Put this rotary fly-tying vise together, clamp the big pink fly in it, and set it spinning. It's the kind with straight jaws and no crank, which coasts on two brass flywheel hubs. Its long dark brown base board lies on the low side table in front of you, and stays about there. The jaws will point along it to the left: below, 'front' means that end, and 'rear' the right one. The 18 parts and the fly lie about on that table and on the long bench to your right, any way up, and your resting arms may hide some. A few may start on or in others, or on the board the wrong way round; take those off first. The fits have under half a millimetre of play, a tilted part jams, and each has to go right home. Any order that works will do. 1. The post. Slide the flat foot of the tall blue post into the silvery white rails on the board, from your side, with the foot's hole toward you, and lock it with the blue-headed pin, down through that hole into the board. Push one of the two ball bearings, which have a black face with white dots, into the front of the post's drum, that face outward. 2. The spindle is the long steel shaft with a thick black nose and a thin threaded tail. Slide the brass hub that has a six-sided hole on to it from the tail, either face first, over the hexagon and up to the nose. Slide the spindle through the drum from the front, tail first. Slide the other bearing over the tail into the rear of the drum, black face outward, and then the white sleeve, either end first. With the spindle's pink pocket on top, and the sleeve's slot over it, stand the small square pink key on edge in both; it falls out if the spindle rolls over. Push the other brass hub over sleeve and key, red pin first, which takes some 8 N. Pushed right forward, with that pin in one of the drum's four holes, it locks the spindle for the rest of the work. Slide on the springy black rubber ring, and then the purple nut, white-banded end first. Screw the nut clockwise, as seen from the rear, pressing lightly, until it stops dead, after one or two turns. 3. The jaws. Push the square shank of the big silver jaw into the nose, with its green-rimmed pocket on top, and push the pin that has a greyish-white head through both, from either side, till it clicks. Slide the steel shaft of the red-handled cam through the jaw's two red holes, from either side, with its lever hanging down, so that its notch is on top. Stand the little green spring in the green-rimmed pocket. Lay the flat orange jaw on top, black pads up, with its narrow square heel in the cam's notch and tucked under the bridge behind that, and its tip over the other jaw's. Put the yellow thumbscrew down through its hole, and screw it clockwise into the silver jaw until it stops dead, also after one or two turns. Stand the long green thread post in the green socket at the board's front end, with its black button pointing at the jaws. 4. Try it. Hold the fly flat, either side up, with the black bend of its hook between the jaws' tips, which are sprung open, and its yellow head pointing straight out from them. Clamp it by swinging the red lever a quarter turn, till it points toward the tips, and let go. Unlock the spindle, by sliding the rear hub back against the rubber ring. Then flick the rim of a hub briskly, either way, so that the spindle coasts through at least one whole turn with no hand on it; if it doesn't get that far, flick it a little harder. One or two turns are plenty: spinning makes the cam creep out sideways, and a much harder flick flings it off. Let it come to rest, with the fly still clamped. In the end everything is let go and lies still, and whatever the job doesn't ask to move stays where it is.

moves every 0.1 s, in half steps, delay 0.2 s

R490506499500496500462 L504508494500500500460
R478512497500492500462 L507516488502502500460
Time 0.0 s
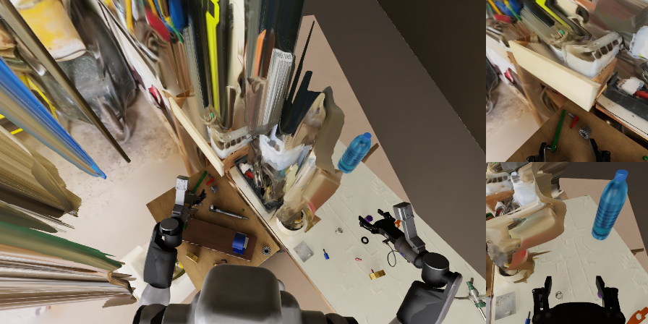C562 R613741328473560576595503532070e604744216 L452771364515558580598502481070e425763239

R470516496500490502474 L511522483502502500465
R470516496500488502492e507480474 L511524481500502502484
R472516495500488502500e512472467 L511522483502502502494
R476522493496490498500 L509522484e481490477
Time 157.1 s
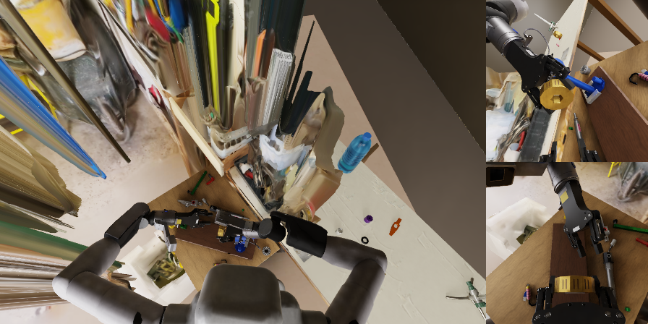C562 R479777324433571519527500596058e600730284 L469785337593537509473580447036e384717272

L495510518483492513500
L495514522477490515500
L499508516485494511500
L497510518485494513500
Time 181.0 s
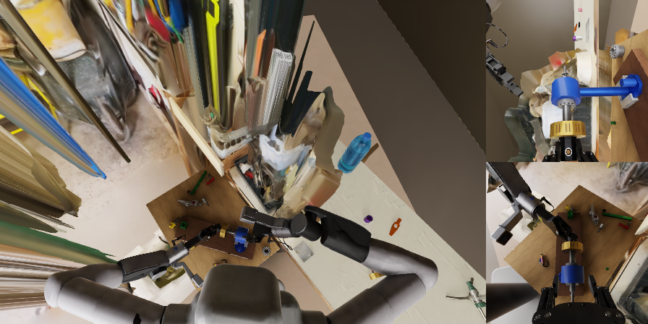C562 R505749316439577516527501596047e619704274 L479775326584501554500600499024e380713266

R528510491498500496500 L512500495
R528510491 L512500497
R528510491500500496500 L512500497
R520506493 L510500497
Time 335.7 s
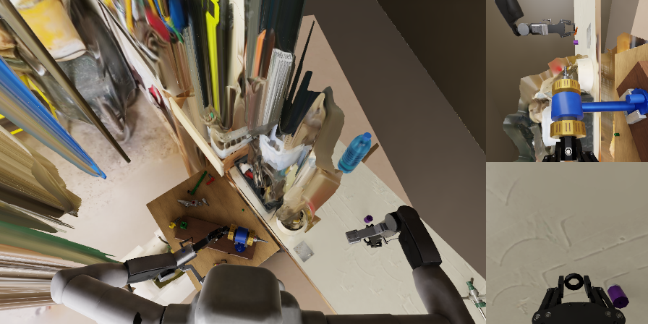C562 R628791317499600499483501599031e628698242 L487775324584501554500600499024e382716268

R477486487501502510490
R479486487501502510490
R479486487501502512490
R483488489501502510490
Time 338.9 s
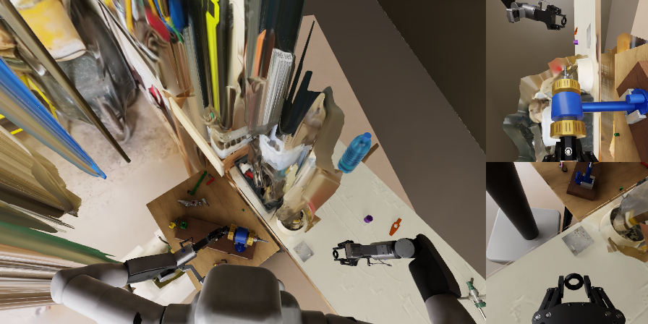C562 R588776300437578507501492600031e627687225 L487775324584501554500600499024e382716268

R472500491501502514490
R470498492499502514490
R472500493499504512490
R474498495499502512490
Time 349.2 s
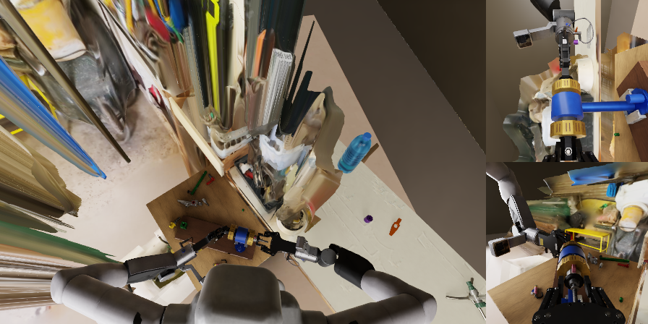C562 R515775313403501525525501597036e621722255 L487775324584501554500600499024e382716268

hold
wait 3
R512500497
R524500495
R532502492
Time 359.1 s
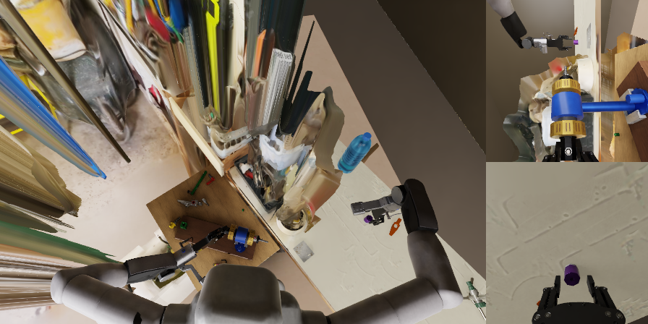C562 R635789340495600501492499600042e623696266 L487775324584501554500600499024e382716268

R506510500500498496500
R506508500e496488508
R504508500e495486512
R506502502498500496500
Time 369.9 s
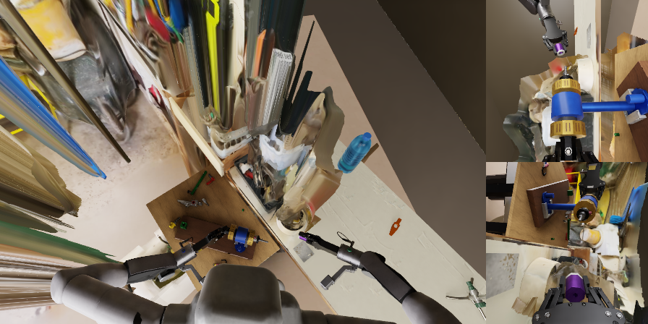C562 R556772317416528547476404514027e628697233 L487775324584501554500600499024e382716268

R471508489510488505490
R471508487510490505490
R477508489508492504490
R475508489508490504490
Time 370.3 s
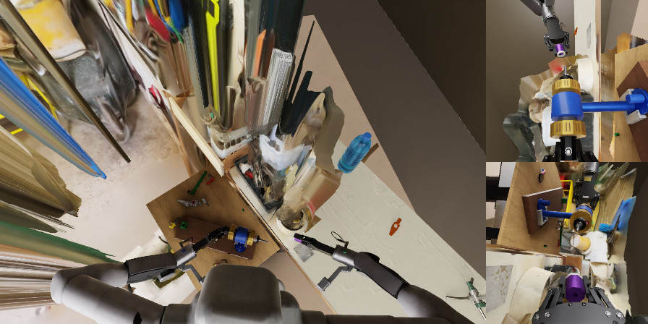C562 R551773315412520543479402504027e628697240 L487775324584501554500600499024e382716268

R474506491510490505490
R471506489510490505490e495522524
R471508487510490505490e495526520
R477508489508492506490
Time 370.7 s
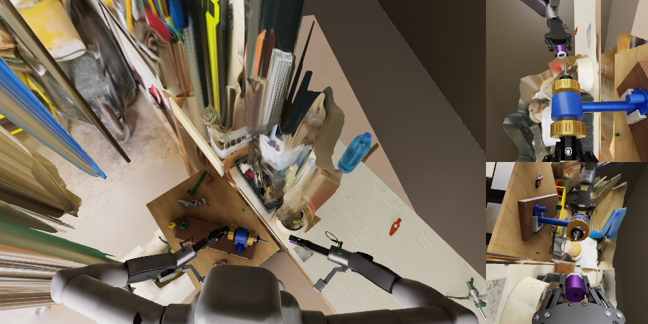C562 R545773313409514539483402495027e628699247 L487775324584501554500600499024e382716268

R475510487506490506490
R476504493508492506490
R476506493508492504490
R478506493508492504490
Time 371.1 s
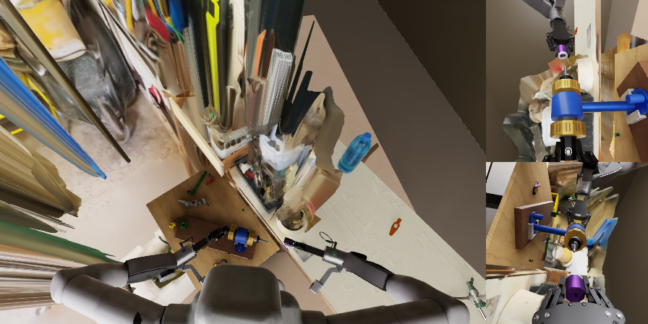C562 R541774311406507534488402487027e627703251 L487775324584501554500600499024e382716268

R480504495508492504490
R482504495506494504490
R488502497504496504490
R488502499
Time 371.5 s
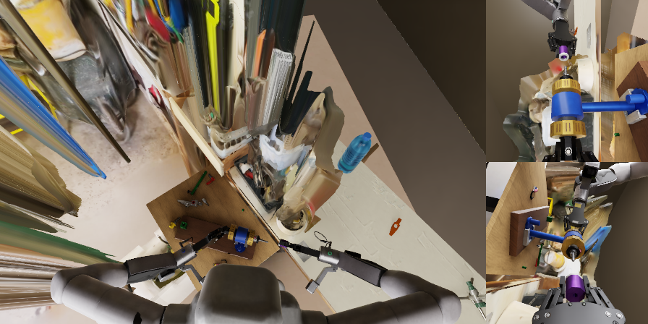C562 R536774310404503529491402480027e626705256 L487775324584501554500600499024e382716268

R488502501502498500490
R486500503
R486500503502498502490
R488500501
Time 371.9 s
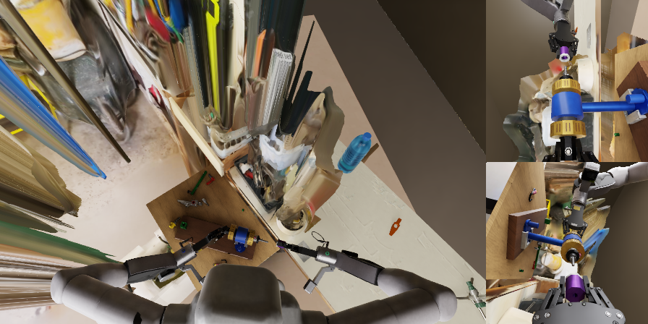C562 R534775310404501528492403479027e625707258 L487775324584501554500600499024e382716268

R490500503e498510498
R490500503502500500490
R492500500
R492502500502498500490
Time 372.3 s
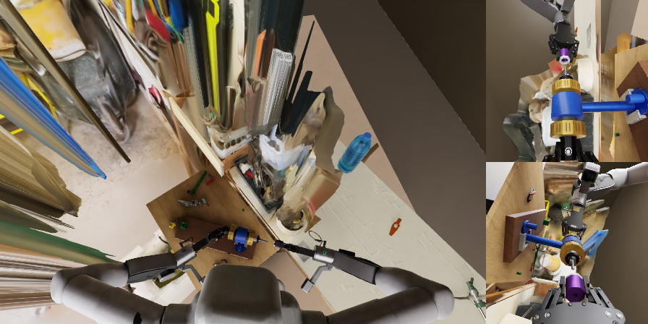C562 R532775310404500527493403477027e624708259 L487775324584501554500600499024e382716268

R490500503
R490500503
R490500503502500502490
R488498501
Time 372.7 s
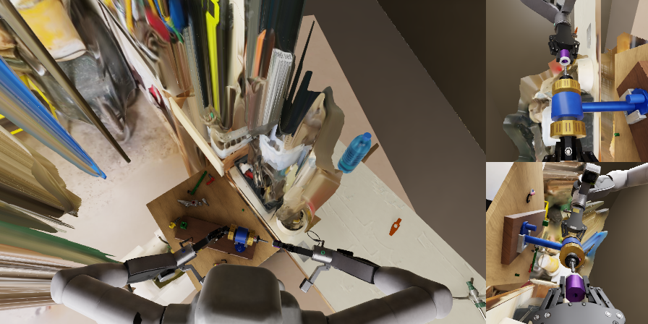C562 R530775310403500526493403476027e624709259 L487775324584501554500600499024e382716268

R490500503
R492500502
R496500502
hold
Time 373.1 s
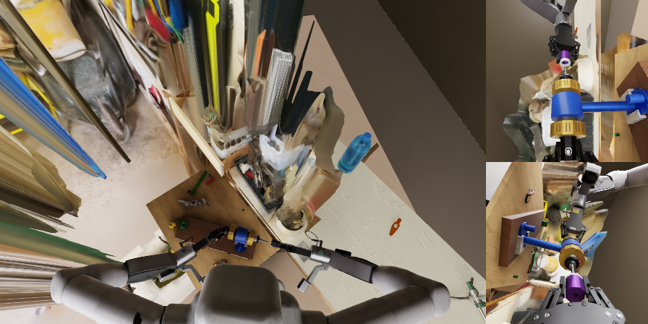C562 R528775310403499526494403476027e624709260 L487775324584501554500600499024e382716268

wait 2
R494500502
R492500502
R490500501
R490498501
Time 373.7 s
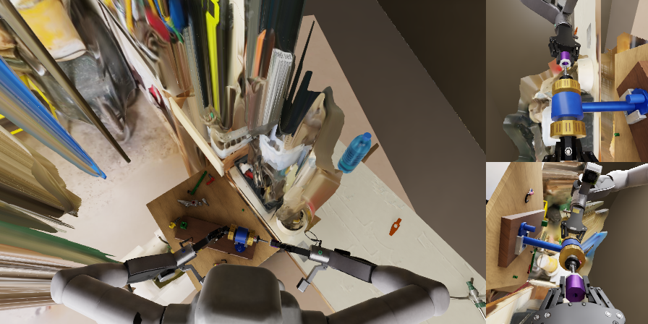C562 R528775310403499526494403476027e623710261 L487775324584501554500600499024e382716268

R490498501502500500490
R490500503
R490500501
R492500500
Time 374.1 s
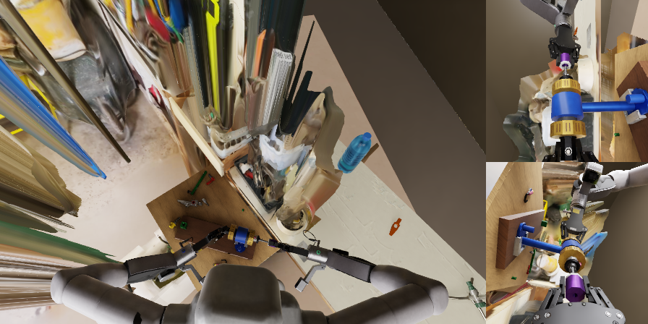C562 R526775310403499526494403475027e623710261 L487775324584501554500600499024e382716268

R496498500
hold
hold
hold
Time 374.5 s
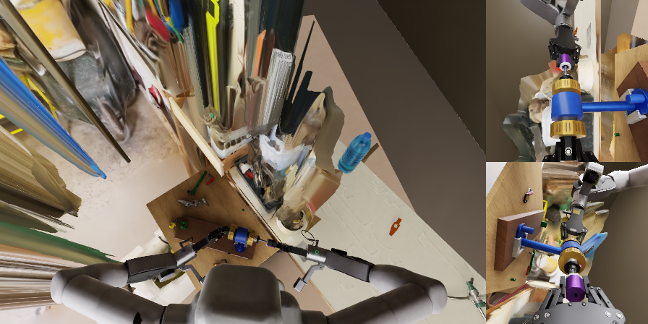C562 R525775310403499526494403475027e623710262 L487775324584501554500600499024e382716268

hold
R496500502
R492500504
R490500503
R492500502
R492500502
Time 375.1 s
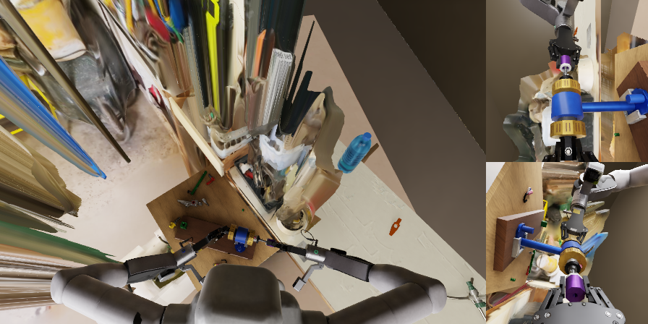C562 R524775311403499526494403475027e623710262 L487775324584501554500600499024e382716268

R490500503
R490500501
R494500498
hold
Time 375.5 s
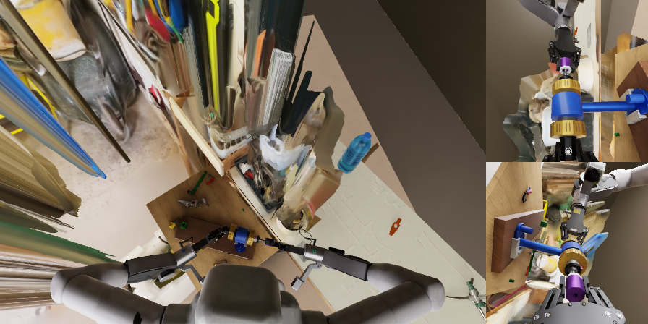C562 R523775311403499526494403475027e622711263 L487775324584501554500600499024e382716268

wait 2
R496500500
R492500502
R490500503
R490498503
R492498502
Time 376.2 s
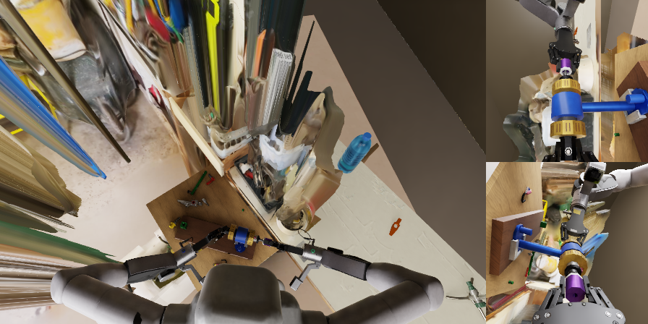C562 R521775312403499526494403475027e622711264 L487775324584501554500600499024e382716268

R492498502
R492498502
R494498502
hold
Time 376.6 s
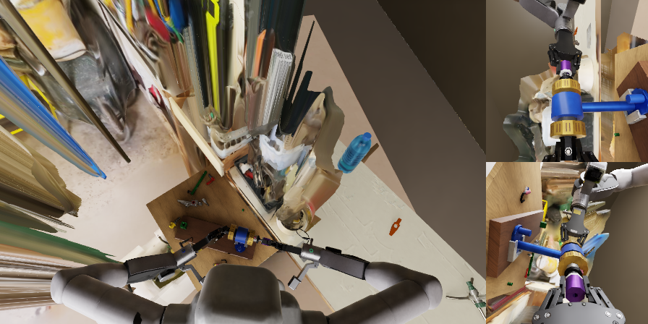C562 R520775312403499526494403475027e622712264 L487775324584501554500600499024e382716268

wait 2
R496498502
R492498502
R490500503
R492500502
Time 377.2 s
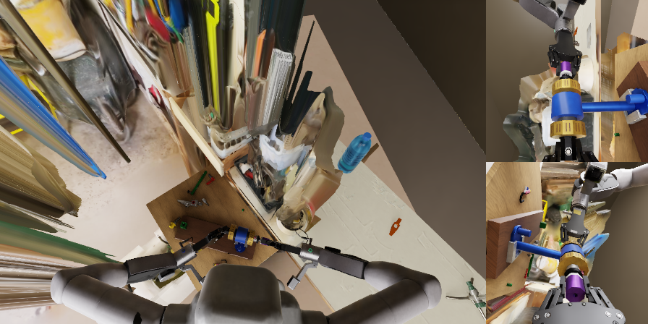C562 R519775312403499526494403475027e621712265 L487775324584501554500600499024e382716268

R496500502
R498500500
hold
hold
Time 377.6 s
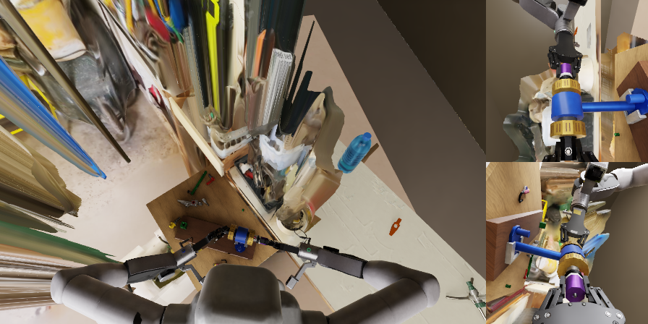C562 R518775313403499526494403475027e621712266 L487775324584501554500600499024e382716268

R496498500
R492498502
R492498500457500512490
R494498500413498524490
R496500498401496527490 L504502496
R494500498401496527490 L504502496
R494500496403496527490 L504502496
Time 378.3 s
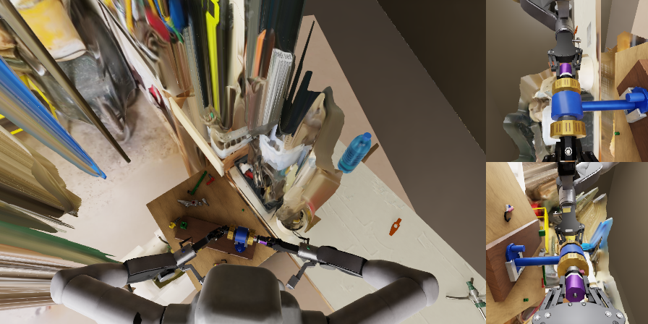C562 R517775313404499527506402517027e621713267 L487775324584501554500600500024e382716268

R494500496403496527490 L504502496
R494500496403496527490 L504502496
R496502496403496527490 L504502496
R498502496399496527490e475474553 L504502496
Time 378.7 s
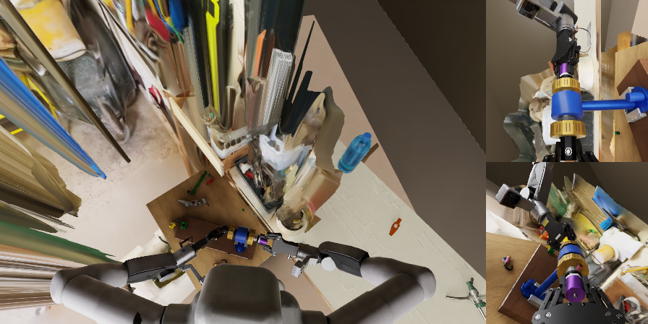C562 R517775313404498527523442578027e619712270 L486775324584500554500600500024e382716268

R496502496391494528490e474474549 L504502496
R498502496377496532490e489484525 L504502496
R500500496360496539490e502494500 L504502496
R502498496340496546490 L504502496
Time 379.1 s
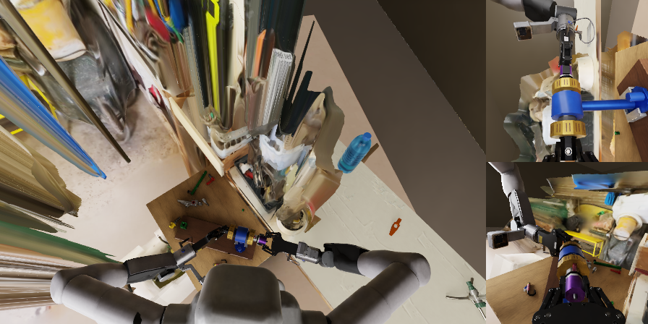C562 R516775314404499527527494596027e616709277 L486775324584500554500600500024e382716268

R500500500500500500490 L504502496
R500500500500500500490 L504502498
R502504502492502500490
hold
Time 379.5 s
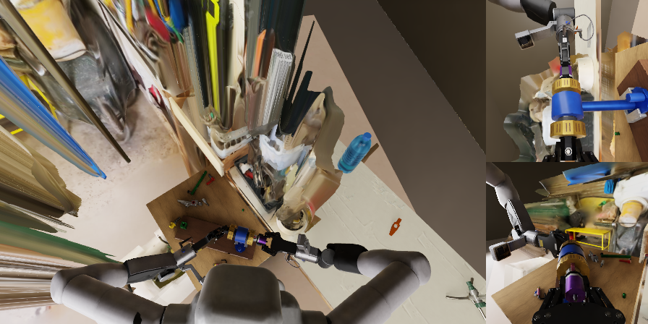C562 R516775314404500527527509596027e616708278 L487775324584500554500600500024e382716268

hold
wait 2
R500502502478500505490
R500502502457500512490
R500502500451500513490e513508477
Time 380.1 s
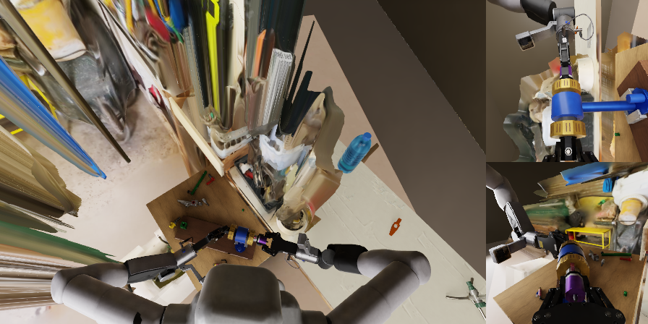C562 R516775314404500527527515595027e616708277 L487775324584500554500600500024e382716268

R500502500451500513490e520514463
R502502500449502515490
R500502500449502515490
R500504500449500513490
